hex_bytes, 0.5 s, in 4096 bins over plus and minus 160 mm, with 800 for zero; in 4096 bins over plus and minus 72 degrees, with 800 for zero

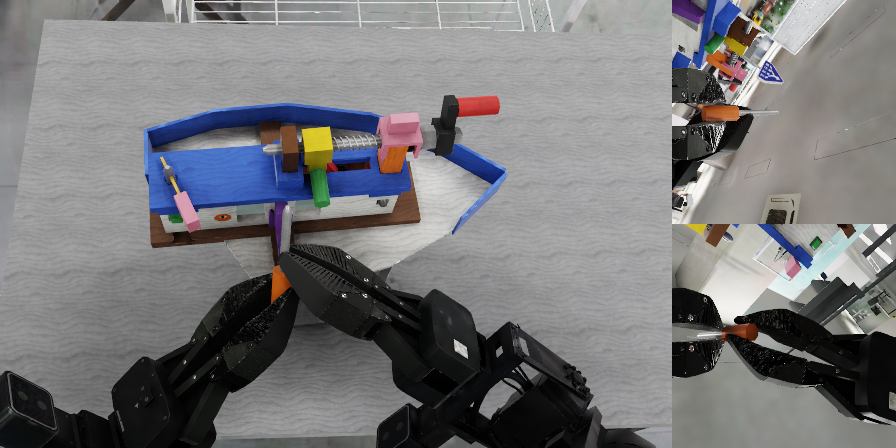R 12 524 199, -85 -37 38, -13 -56 -82, 7. L 1 552 182, 67 -41 62, 41 -49 -76, 15. Camera 867, 8 91 40, 100 -8 0

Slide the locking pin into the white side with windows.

800800800800800800CDC800800800800800800FFF
